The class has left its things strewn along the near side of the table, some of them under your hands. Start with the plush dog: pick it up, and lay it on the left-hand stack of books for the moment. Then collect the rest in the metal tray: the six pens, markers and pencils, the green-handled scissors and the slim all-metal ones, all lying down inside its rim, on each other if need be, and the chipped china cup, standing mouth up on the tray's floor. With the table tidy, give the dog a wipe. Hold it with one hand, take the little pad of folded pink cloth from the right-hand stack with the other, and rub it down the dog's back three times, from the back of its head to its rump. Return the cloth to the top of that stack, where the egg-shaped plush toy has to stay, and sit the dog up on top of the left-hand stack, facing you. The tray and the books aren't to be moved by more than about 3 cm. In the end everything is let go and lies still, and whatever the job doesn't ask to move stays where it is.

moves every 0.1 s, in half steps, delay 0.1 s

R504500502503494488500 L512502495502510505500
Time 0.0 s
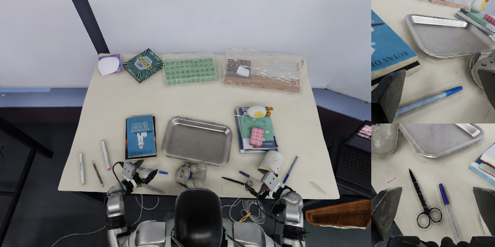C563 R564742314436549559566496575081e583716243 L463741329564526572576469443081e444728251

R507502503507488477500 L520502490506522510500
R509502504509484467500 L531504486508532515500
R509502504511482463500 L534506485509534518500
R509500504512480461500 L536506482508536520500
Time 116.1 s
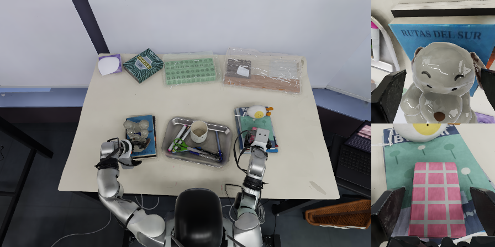C563 R577746364522556580597497476074e556728287 L448745349526587542404528502080e442693292

R503506512 L493504514504496500500
R502504514 L494506513
R501504516 L493508514503496499500
R502504514 L493508514503494499500
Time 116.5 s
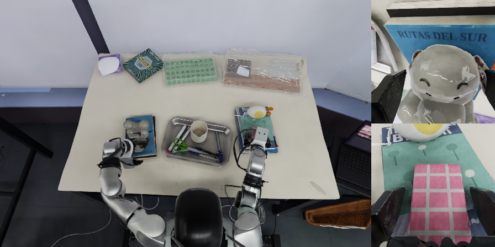C563 R577748367521556580597497476074e556727288 L449748351526587542404528502080e443694293

R505502509 L490502511504494500500
R504498506 L491494509505494498500
R503494504 L492492507505496498500
R501494503 L494492508505496498500
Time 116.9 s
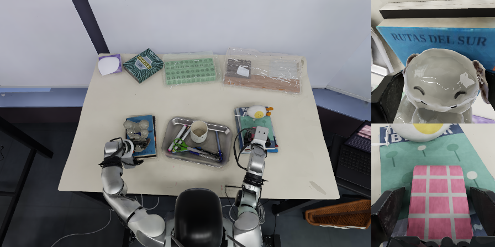C563 R578748367521556580597497476074e556726289 L448749351525587542404527502080e444695294

R501494503 L494492508505496498500
R499494502 L492492507503496499500
R501494503 L492492507504496497500
R501494503 L492492507503496499500
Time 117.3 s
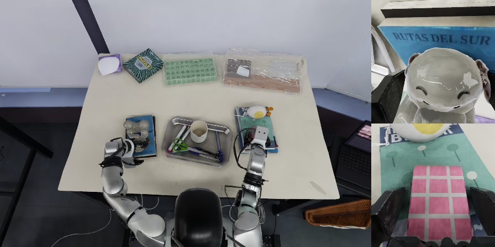C563 R578748367521556580597497476074e556726289 L449749351526587542404528502080e444695294

R501494503 L489492504503494499500
R499494502 L489492504504494500500
R499494502 L491492505504494500500
R499496502 L497490507504496497500
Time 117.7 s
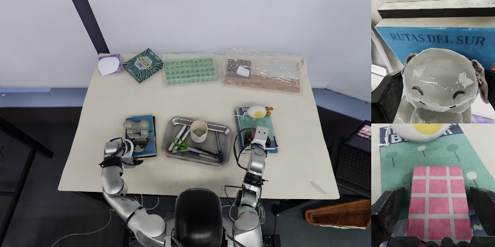C563 R578748367521556580597497476074e556726289 L448749351524587542404526501080e444695294

R499496502 L496490509504496497500
R499496502 L494492508504496497500
R499496502 L491494505504496497500
R499496502 L493492505
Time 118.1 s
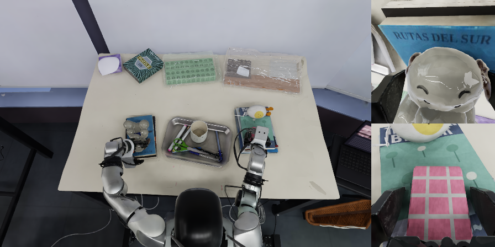C563 R578748367521556580597497476074e556726289 L449749351526587542404528502080e444695294

R499496502 L492492507
R499496502 L488494505504494500500
R499496502 L490492506504494500500
L492492507504496500500
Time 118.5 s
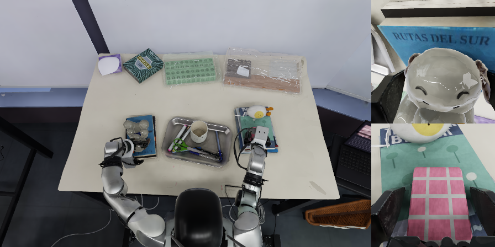C563 R578748367521556580597497476074e556726289 L448749351525587543404527502080e444695294

L495492506
L495492506
L495492506
L492492507504496497500
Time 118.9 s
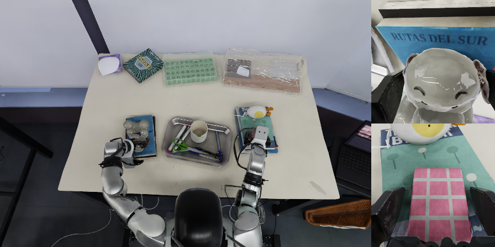C563 R578748367521556580597497476074e556726289 L448749351525587543404527502080e444695294

R500500500500500500460 L492490507504496497460
R499500502500500500460 L492490507503496499460
R500500500500500500460 L490492506503494499460
R500502500500500500460 L491492505503494499460
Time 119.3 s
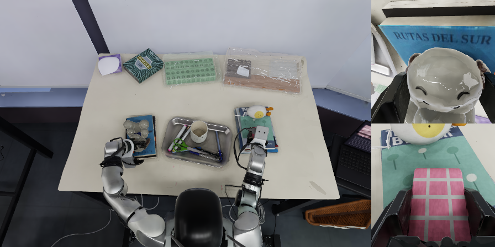C563 R578747368521556580597497476050e556726289 L449749351526587542404528502063e444695294

R500502500500500500460 L493492505504496500460
R500502500500500500460 L493492505504496500460
L493464505504494497490
L496434505504494495490
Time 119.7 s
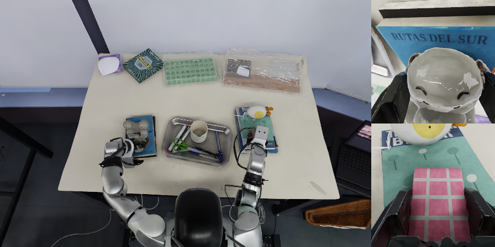C563 R578747368521555580597497476050e557726289 L448746351524587543404526501063e442694292

R499472497 L519432489506492483490
R497444496501498498490 L542452474508492470490
R497440496 L552464476509496469490
R484450488508486497490 L565460480513496464490
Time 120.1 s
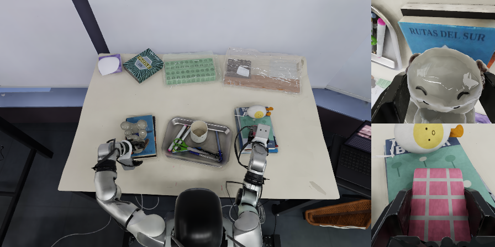C563 R578740367522554581597497476050e557725289 L452742345531585543406535498063e438692288

R468458478512474495490 L569464478513492460490
R471466482512476493490 L557468483512492466490
R467470482514474494490 L563452493512490466490
R466474479514472494490 L563446490510484465490
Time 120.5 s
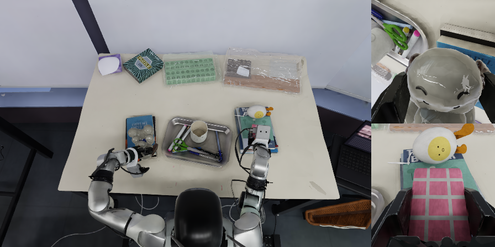C563 R573734364512548587599495489050e560727286 L462740340544577545414551497063e434693280

R471476482514476494490 L554450489508484466490
R470472483514476494490 L556440494504482469490
R469474481514474494490 L556430498501480470490
R473476478515476492490 L555428498499478470490
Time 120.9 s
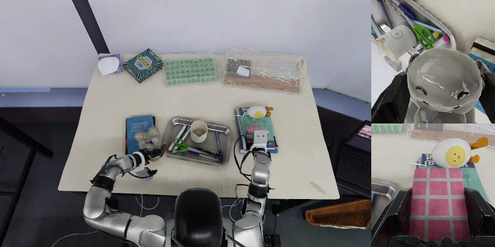C563 R567730360498540592599491506050e563729280 L475732335553569549425566489063e432691275

R472476480516476494490 L554428499493478472490
R472476480516474494490 L553426501491478473490
R472474480516474494490 L553424501490480475490
R473476478514474494490 L551426500488480474490
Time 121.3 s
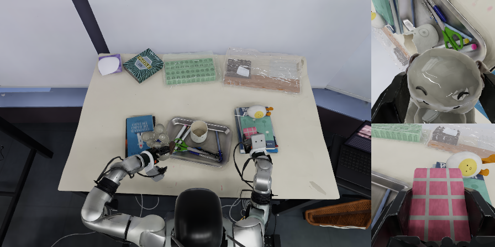C563 R562726356484532594597486521050e566730275 L486721334558565549436574477063e432689275

R473474478515476492490 L552426503485482475490
R474476476515476492490 L552428503484484474490
R474476476516476494490 L551430505482484473490
R474476476516474494490 L549432504479484474490
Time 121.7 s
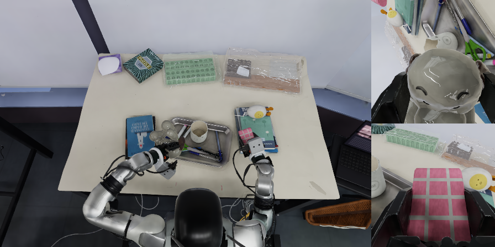C563 R557722353472525593592480533050e569731272 L496712333562563547447578467063e434689279

R477476478516476494490 L547434505481486475490
R477474473517476493490 L546434507478486476490
R476472471517472493490 L546434507478486476490
R482478478514478494490 L531448509484488479490
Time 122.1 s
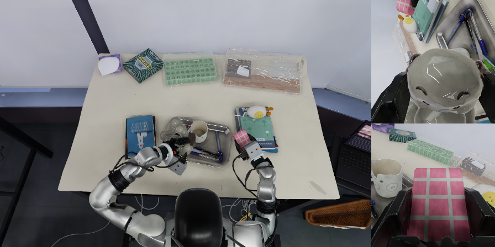C563 R551718348456518588584472547050e571730269 L507701331568560541457579456063e438689287

R480476477516476494490 L525454512483488481490
R476474471517472493490 L531448510484488479490
R472470466520468492490 L533446509485490480490
R470470465520468492490 L523454511486488482490
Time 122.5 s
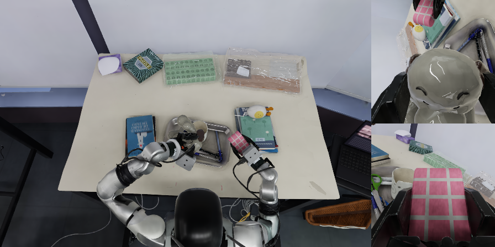C563 R543712342438510578570461560050e573729267 L514694332572558538467577445063e443687293

R470472465520466492490 L507468512493490488490
R472472466520466490490 L498478513497492492490
R471472468520466492490 L493482510501494494490
R471470468520466492490 L495482511501494494490
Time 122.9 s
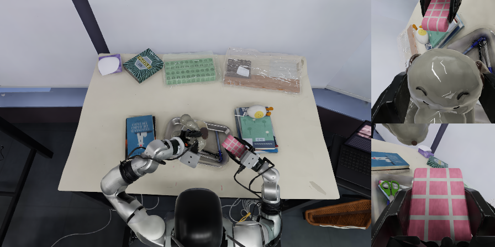C563 R537707336424506565554450567050e574728268 L516692332573558537469576443063e444686295

R473474469519470494490 L496482509501496494490
R474476472517472493490 L496482509501496494490
R475478479512480495490 L496480509501496494490
R477480487506486496490 L496482509503496495490
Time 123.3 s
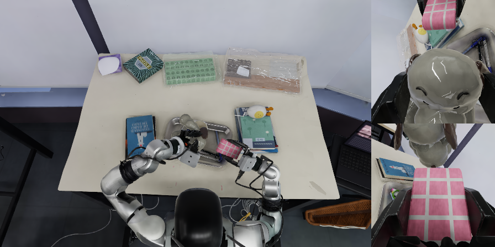C563 R531702331413503549537439570050e575727271 L515692332573558537470576442063e445686295

R480486490503492499490 L496482509503496493490
R485488495502494501490 L496482509503496495490
R495494497 L497482507503496495490
R497494501 L494480508503496495490
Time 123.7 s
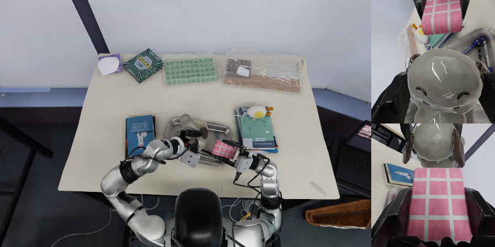C563 R527700329411503545533437570050e575726273 L516692332573558537470576442063e445686295

R496494503 L494482508501496494490
R494492504 L496482509501496494490
R494492504 L496482509503496495490
R494492504 L496482509503496495490
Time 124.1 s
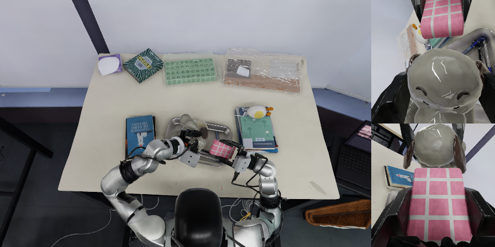C563 R525698329411503545533437570050e574726274 L515692332573558537470576442063e445686295

R498494504 L494482508503496495490
R503498504 L496482509501496494490
R506500505 L496482509503496495490
R508500506 L496482509503496493490
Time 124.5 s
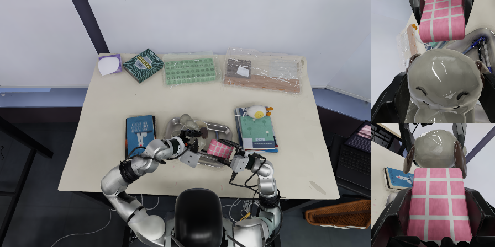C563 R524698329411503545533437570050e574725275 L515692332573558537470576442063e445686295

R509500504 L494482508503496493490
R511502505 L494482508503496495490
R509502504 L496480509503496495490
R509502504 L496482509503496495490
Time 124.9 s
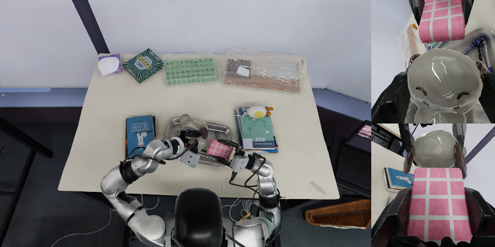C563 R524698329410503544533437570050e574725275 L515692332573557537470576442063e444686295

R511502505 L496482509501496494490
R511502505 L496482509501496494490
R510502507 L496482509501494494490
R510502507 L496482509503496495490
R511502505 L496482509503496495490
R511502505 L497482507503496495490
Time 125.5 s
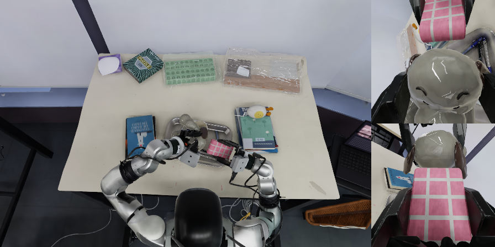C563 R524698329410503544533437570050e574725275 L515692332573558537470576442063e445686295

R510502507 L496482509503496495490
R510502507 L496482509503496495490
R511502505 L496482509503496495490
R511502505 L496482509501496494490
R510502507 L497482507501496494490
R510502507 L496482509503496495490
R510502507 L496482509503496495490
R511502505 L496482509503496495490
R511502505 L497482507503496495490
R509500504 L497482507503496495490
R509500504 L497482507503496495490
R509502504 L496482509501496494490
R509500504 L496482509501496494490
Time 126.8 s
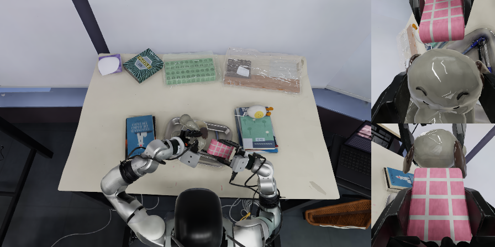C563 R524698329411503545533437570050e574725275 L515692332573557538470576442063e445686295

R507500503 L496484509503496495490
R507500503 L497488505
R507500503 L497488505
R507500503 L497488505
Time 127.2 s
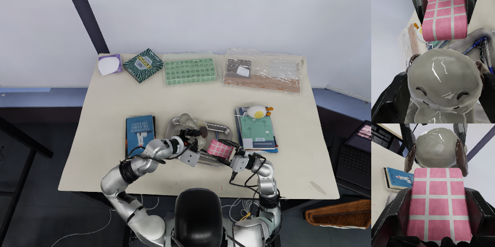C563 R524698329411503545533437570050e574725275 L515692332573557538471576442063e445686295

R507500503 L497488505
R507502503 L497488505
R505502503 L497488505
R505502503 L497488505
R505500503 L497488505
R505500503 L497490505
R505500503 L496494505
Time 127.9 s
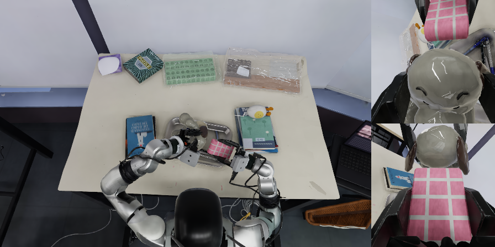C563 R524698329411503545534437570050e574725275 L515690333573556539472577443063e445686295

R505500503 L496496503
R505500503
R505502503
R504502502
